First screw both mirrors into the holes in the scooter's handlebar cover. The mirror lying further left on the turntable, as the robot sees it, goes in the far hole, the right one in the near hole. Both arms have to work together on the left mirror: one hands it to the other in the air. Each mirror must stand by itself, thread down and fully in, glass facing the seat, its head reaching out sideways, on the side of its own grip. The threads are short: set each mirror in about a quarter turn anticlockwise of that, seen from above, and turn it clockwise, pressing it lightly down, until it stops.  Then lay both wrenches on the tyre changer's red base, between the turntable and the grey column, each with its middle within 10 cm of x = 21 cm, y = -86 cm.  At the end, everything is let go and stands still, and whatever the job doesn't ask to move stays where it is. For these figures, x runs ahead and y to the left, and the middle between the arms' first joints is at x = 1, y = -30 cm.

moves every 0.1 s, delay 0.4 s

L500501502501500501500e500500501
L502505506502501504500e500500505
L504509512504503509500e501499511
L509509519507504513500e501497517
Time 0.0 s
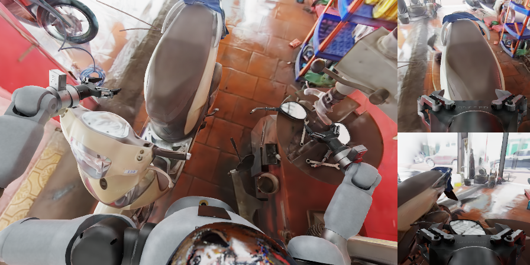C568 R638713349475528593596499526102e606699206 L412680376541561568586500449102e366628237

L512508524510506517500e502495521
L517506528512508520500e503493525
L520500531515510522500e504490528
L526496531517512524500e505487529
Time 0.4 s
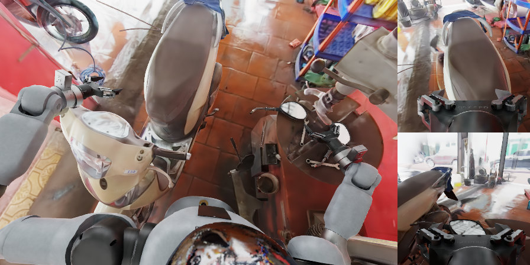C568 R638713349475528593596499526102e606699206 L413683381535562571584513447102e366627241

L532489529520514525500e507481529
L540477527523517525500e508474529
L545470521524520526500e510469527
L550469511524522525500e511466523
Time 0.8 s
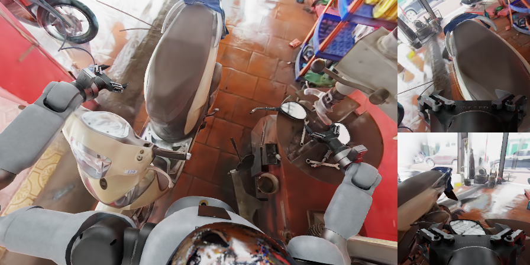C568 R638713349475528593596499526102e606699206 L419683394525555579566550444102e368622251

L552469500524524523500e513463519
L552473488522526522500e514461514
L548478477519526522500e515459509
L540485468516526520500e515458504
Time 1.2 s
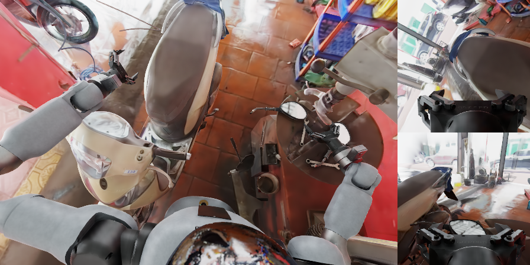C568 R638713349475528593596499526102e606699206 L434673403530538588532583453102e371613261

L532492460513525518500e515459499
L520499456510523516500e515461494
L511503453506522515500e515463491
L501506454503518513500e514466488
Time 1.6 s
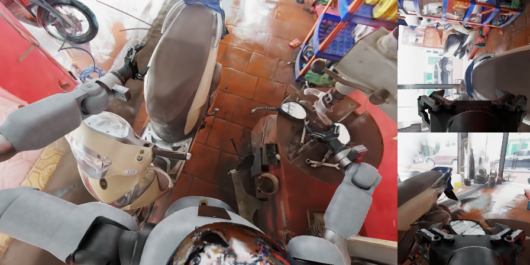C568 R638713349475528593596499526102e606699206 L455662398552524582489597479102e376598266

L494506457502515511500e513471487
L491507460500512509500e511476487
L489506469499509507500e509481488
L492503477499506505500e507486491
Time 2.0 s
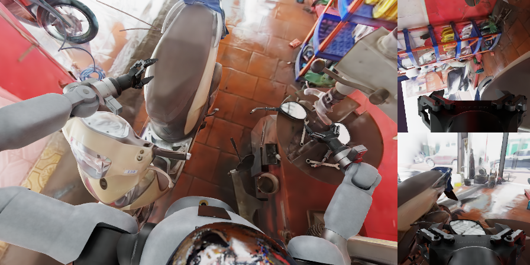C568 R638713349475528593596499526102e606699206 L463661378572530562461592501102e383581263

L494502486499503503500e504492494
L498500493e502496497
L500500498
hold
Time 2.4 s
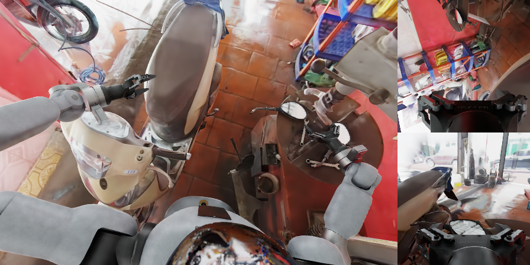C568 R638713349475528593596499526102e606699206 L459664365577538552452587507102e387573259

hold
hold
hold
R494500504500506506460
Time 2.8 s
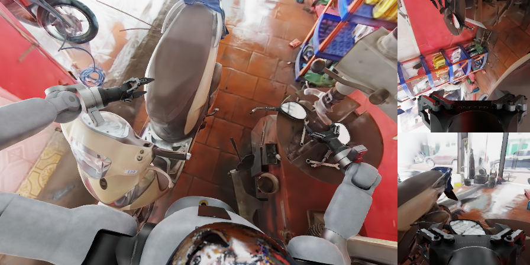C568 R638713349475528593596499526102e605699206 L459664363577539551451587507102e387571258

R487501509500512511460
R478504512500514514460
R477505514500514513460
R475507517499514513467
R472509519499514513479
R470510521499514513492e461510509
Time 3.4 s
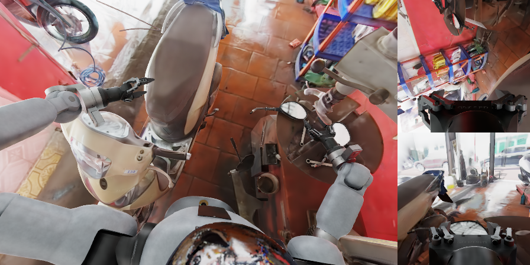C568 R636714351483527595598509515068e598703206 L459664363577539551451587507102e387571258

R471511521499514513500e465507508
R470510517498513512500
R470509514499514513500
R472505512500514513500e460502508
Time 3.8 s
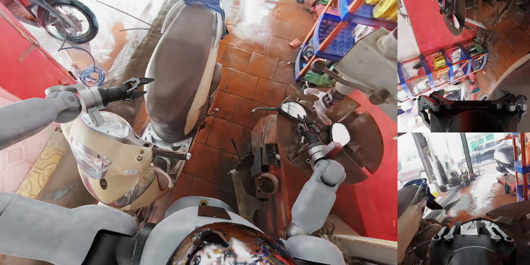C568 R628718358500527596596527493030e579709210 L459664363577539551451587507102e387571258

R472506509500514513500e484500496
R473505506499514512500
R470508504498514512500
R471505505499514512500e503500497
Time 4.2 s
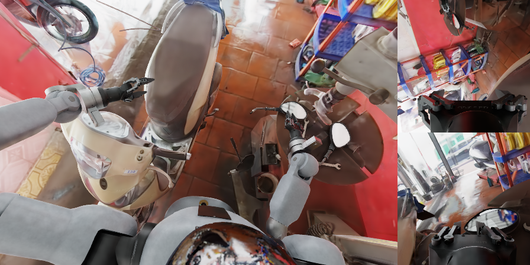C568 R618723364515531594586543472029e563711214 L459664363577539551451587507102e387571258

R471506504499514512500e507500501
R472506503499514511500
R472504504499514511500
R471505504499514512500e506501516
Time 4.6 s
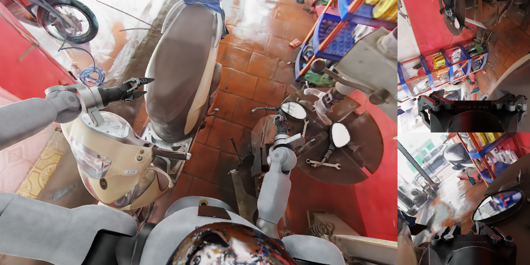C568 R609726365530537588568557454029e558711214 L459664363577539551451587507102e387571258

R472505504499513512500e510501520
R474506505498513511500
R474505505498514511500
R474506505499513512500e508498530
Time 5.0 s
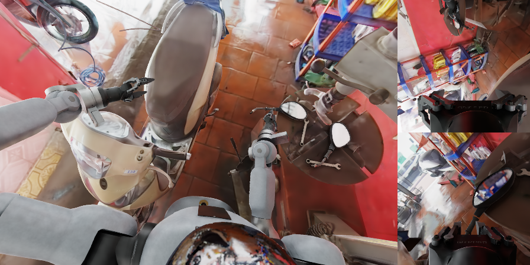C568 R599729366542544579545566439029e558711217 L459664363577539551451587507102e387571258

R477505505499511510500e511497527
R486503504499508506500
R492504507499505504500
R497508506499504503500e514497515
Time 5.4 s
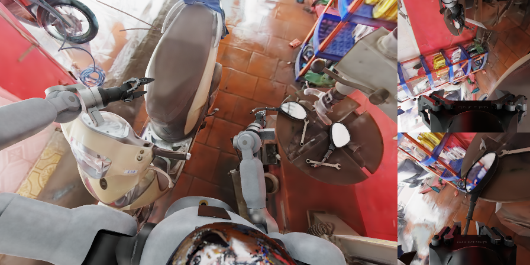C568 R589732366549554568519569431029e560711226 L459664363577539551451587507102e387571258

R499507507500503503500e521497514
R502505506
R501505505500502501500
R500507505499503502500e516496513
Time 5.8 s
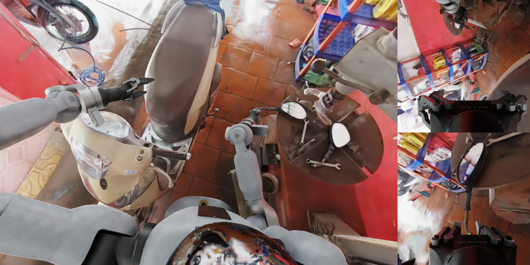C568 R584735368551561561503570428029e562710234 L459664363577539551451587507102e387571258

R499506505499502502500e520495514
R503501504
hold
hold
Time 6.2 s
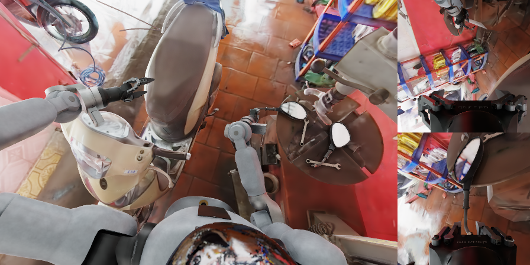C568 R584737369551562560500570428029e567710238 L459664363577539551451587507102e387571258

hold
hold
hold
R506504507
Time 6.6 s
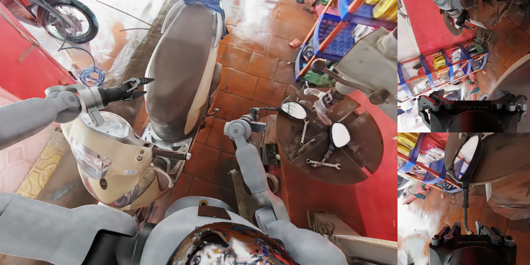C568 R584738371552562559499569428029e571708241 L459664363577539551451587507102e387571258

R513509513500500501500
R519510515
R519510514499501501500e517493514
R511506509e518494512
R510504509
R506507508
R507508507
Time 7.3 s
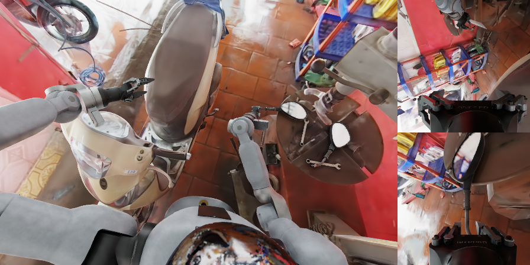C568 R589741375550563559497569428029e573708244 L459664363577539551451587507102e387571258

R506505505
R504504504e508497505
R504505504e509497505
R505503504
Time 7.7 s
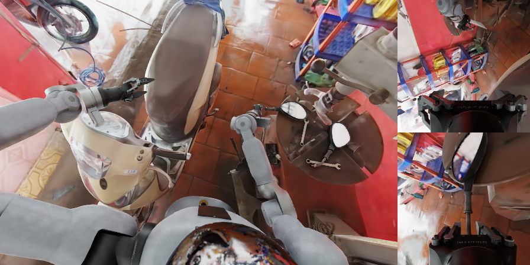C568 R592744379551564558497569427029e577706247 L459664363577539551451587507102e387571258

R503503503
R502502503
R502503504
R502503504
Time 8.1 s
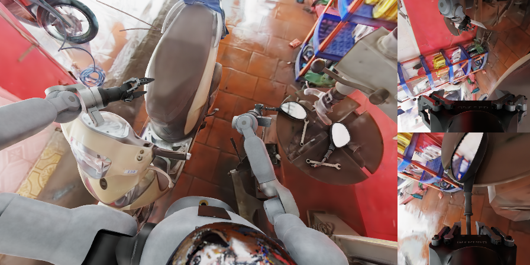C568 R594746380551564558497569427029e579705249 L459664363577539551451587507102e387571258

R501502502500500500471
R499500501500500500471
R499499501500500500481
R499499501500500500492
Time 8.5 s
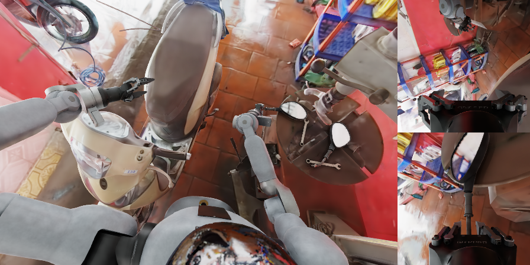C568 R595747382551564558497569427029e579705250 L459664363577539551451587507102e387571258

R499500500500500500492
R499500500500500500492
hold
hold
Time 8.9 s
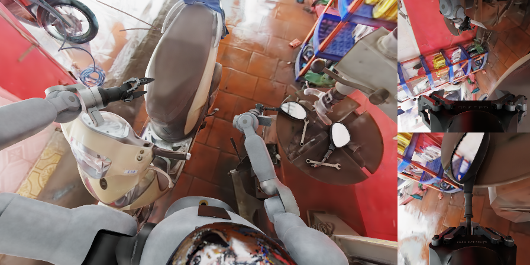C568 R596747382551564558497569427009e579704250 L459664363577539551451587507102e387571258

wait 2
R499494500 L502498495500502500460
R499488500 L503496491501504499460
R492477502503498501492 L503495490501504499460
R486466506506495500492 L502496491501503499460
R488472505506496500492 L501497494501502500470
R482481504507495500492 L501498494500502500482
R473485505509492501492 L501498493500503499494
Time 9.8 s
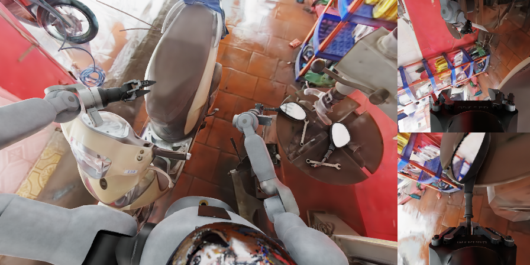C568 R594745381550565557496568427009e579704250 L460663361579538548452587510069e387571258

R467486505510491502492 L501497493
R467486505510491502492 L500497494501502500500
R466486506510491502492e502503487 L502497493501503500500
R465487505510491502492e502502489 L501497493501503499500
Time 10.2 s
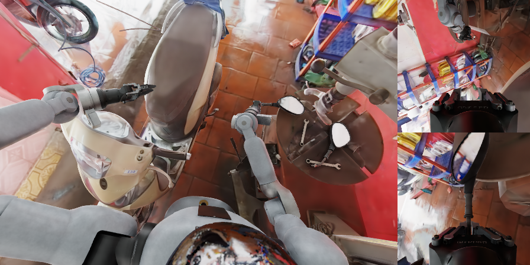C568 R587737383545560566501574433009e579705247 L462661357581537545453587512034e387571256

R467486505511491501492 L501497493
R467487504511491502492 L501497494501502499500
R468489503509491502492 L502497493501503500500
R467488502509491502492 L501497494500503500500
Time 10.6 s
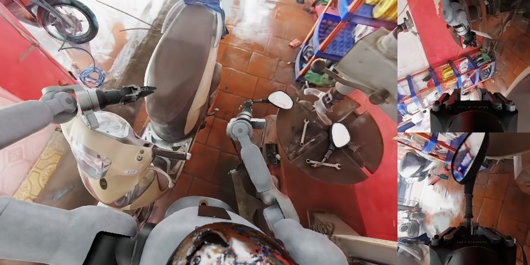C568 R572732385533551579506583444009e579707241 L463660355583536542454588516034e387571255

R465485502511491503492 L500496494500503500500
R468487501510491503492e506500494 L499496495501502500500
R469487499509491503492e509499495 L499496495501502499500
R469484499510490502492 L500496493501503499500
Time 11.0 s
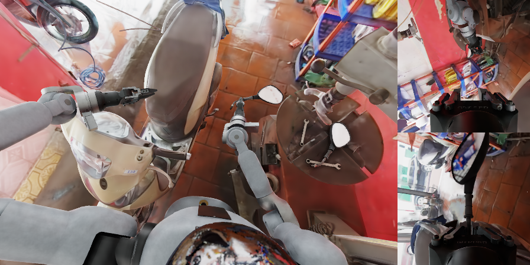C568 R559728387521541589509590457009e578708237 L464659351585535539456588518034e386571254

R471485499510491502492 L500497494
R472487496509491503492 L500497495501502500500
R470486495509490504492e511498498 L501497493501503500500
R473487495509491503492e514497501 L501496494500503500500
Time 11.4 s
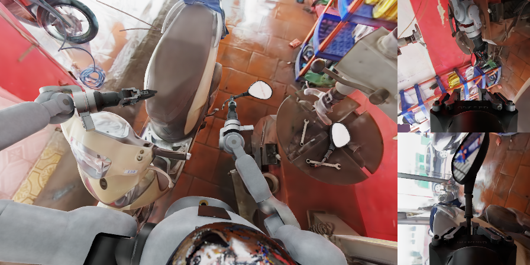C568 R543722388505527596509596473009e579709234 L465657348587534535457588521034e386570253

R475485494509491502492 L500496494500503499500
R472484492510490504492 L500496493501503499500
R476486492508491503492 L500497495e504495500
R476488491507491503492e511497502 L500497494501502500500e505494501
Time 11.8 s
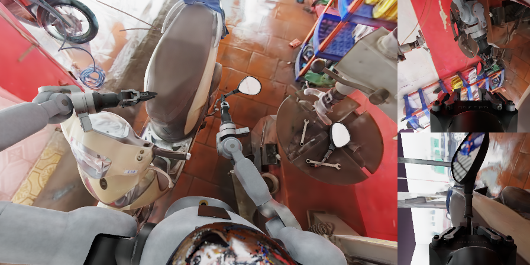C568 R531717386491515599507599486009e581709231 L465655345589533531459588524034e386570252

R474483490509489504492e513496504 L501498492501503500500
R476485491509490503492 L500501492
R478485491508491503492 L501499493500502499500
R474483489509490504492 L501497491501503499500
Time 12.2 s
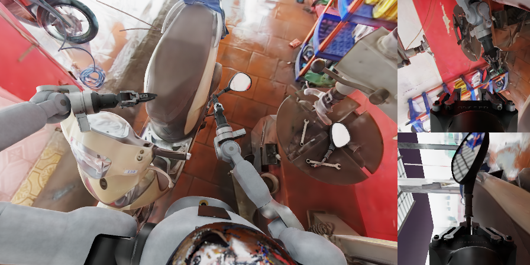C568 R520712382478503598502600497009e583708231 L466653343590532528460588527034e387569251

R477485490508491503492 L501497493501503499500
R478486491508491504492e507496511 L500497494501502499500e503497502
R474481489509489505492e506496514 L500497492501503499500e504496502
R478485491508491503492 L500500493
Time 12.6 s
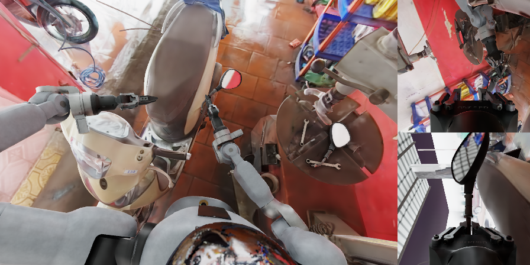C568 R509705378463489592496599510009e586707232 L467652339592531525462588529034e387568251

R479485490508491503492 L500501493500502500500
R474482488509489504492 L500499491500503499500
R477483490508490503492 L499498493
R479484489508490503492 L499497494501502499500
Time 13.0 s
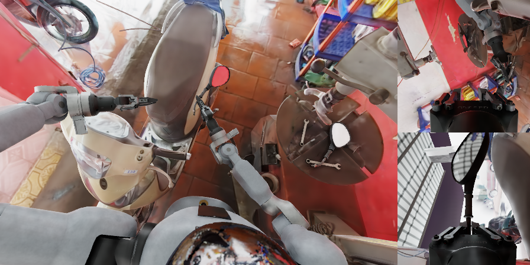C568 R500701374453479586489598518009e586707235 L467650337593530522464588533034e388568250

R477481486509489504492 L500497492501503499500
R480483489508491503492e502494519 L500497494e503497501
R484481486507490503492e508492519 L499497494501502499500e503497501
R486478480508487503492 L499497492501503499500
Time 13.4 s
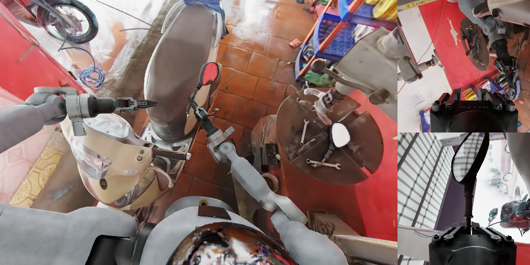C568 R491695369443468576481595526009e586706240 L467650333594529519466588534034e388567250

R490482483507490502492 L498499494
R494482482506490501492 L498498494501502500500
R495478476507488501492 L499497493501503499500
R497477478507489501492 L499497494
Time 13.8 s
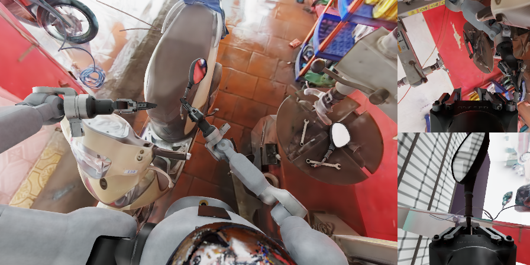C568 R482688363434457562471590532009e586704246 L468648330595527515469588537034e388567249

R498476477506489502492 L500497495501502499500
R500475473506488502492 L501497493501503500500e493506494
R501476475506489501492 L501497494501503499500e492507494
R503476475505488501492 L503496496
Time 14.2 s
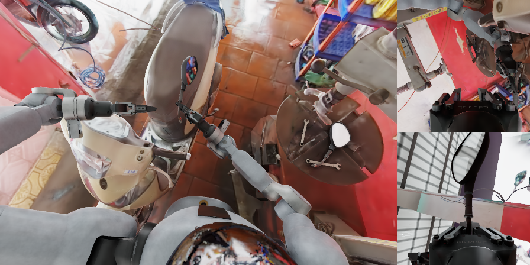C568 R479681354427451547464587534009e590702249 L468647327596526512471588539034e388567249

R504475472505487501492e521485512 L505498496501502499500
R505475472506488501492e522483513 L507499496
R506475471506488500492 L508501498
R507475470505488500492 L508502500
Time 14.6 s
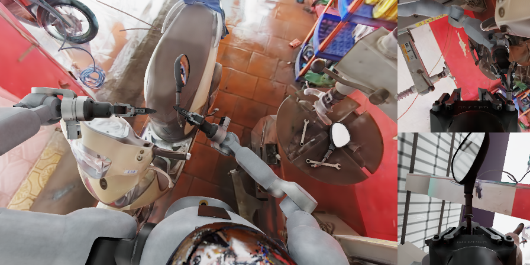C568 R478673344421447531457584533009e595698252 L468646324596525508474588541034e386568247

R508475472505489501492 L508502501e496505501
R505482482503493501492e517481514 L506503500e496505501
R504486485502494500492e518478515 L505502499
R505488484503494499492 L504502500
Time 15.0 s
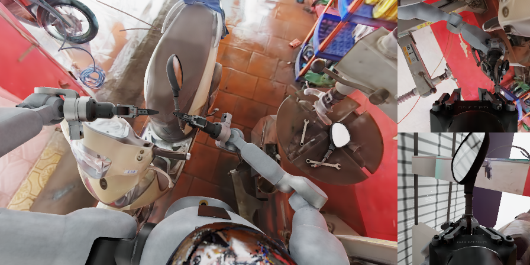C568 R480663331417445511450582529009e602692257 L471645323597525507475587542034e386569247

R506486485503494500492 L504502501
R505488488502495501492e511483511 L504502501
R504490490502496501492e512481513 L503502500
R503493492502497500492 L502503500
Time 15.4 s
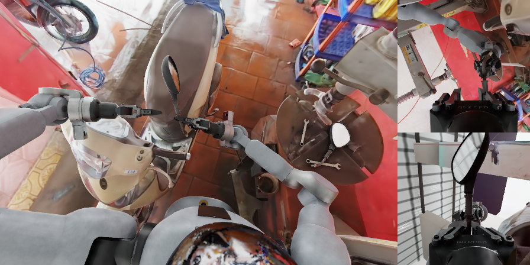C568 R482658325417445502448581527009e607686261 L473646323597525507475587542034e385570247

R504493493 L502503501
R504493494501498501492e508485508 L502503501
R504493494501497501492e508482512 L502502500
R503493494501497500492 L502502500
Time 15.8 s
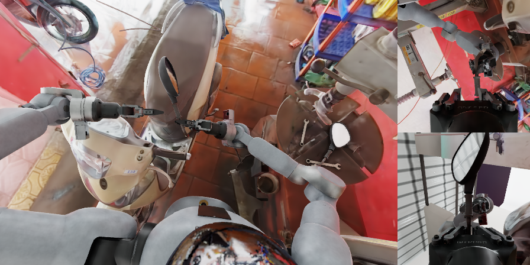C568 R483655320417445495446580526009e611681264 L474646323597525507475587542034e385570247

R503495497 L501502500
R502496499 L501503500
R502497500e503492505 L500503500
R502497500e503492505 L500502500
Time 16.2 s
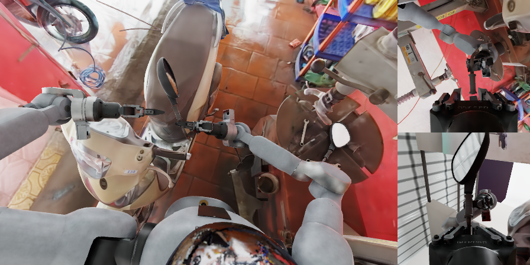C568 R484653317417445491444579525009e613677267 L475646324597525507475587542034e385570248

R502498500
R502497500
R502498500
hold
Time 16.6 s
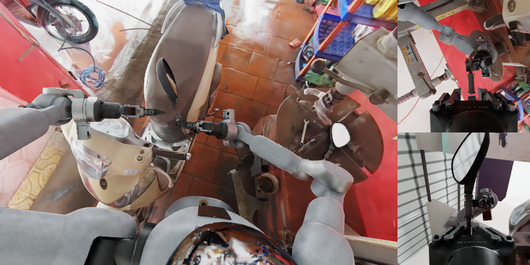C568 R484652317417445491444580524009e614675268 L475646323597525507475587542034e385570248

hold
hold
hold
hold
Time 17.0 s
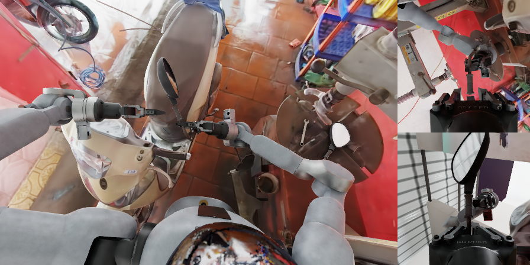C568 R484652317417444491444579524009e614674269 L475646323597525507475587542034e385570248

L509504501
L518507501
L524507498500500500500
L523506498
L515504498
